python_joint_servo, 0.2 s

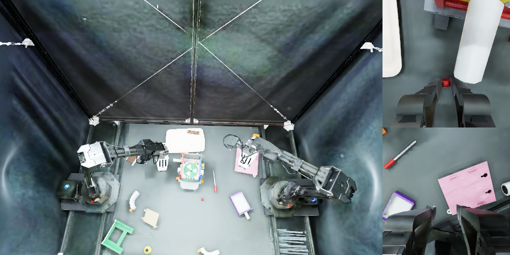R joints -37 -19 33 0 75 -6, 146 -271 171, 0 -1 -100, 86 -50 0, 29. L joints 29 16 24 0 49 -158, 170 139 19, -1 1 -100, -99 -11 1, 11. Camera -212 12 1254, 44 -1 -90, 2 -100 2
right.servo_j([-0.647, -0.325, 0.578, 0.007, 1.312, -0.110])
right.gripper.move(0.029)
left.servo_j([0.498, 0.272, 0.428, 0.000, 0.857, -2.763])
left.gripper.move(0.011)

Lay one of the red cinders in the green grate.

left.servo_j([0.497, 0.178, 0.381, -0.001, 0.986, -2.764])
left.gripper.move(0.000)
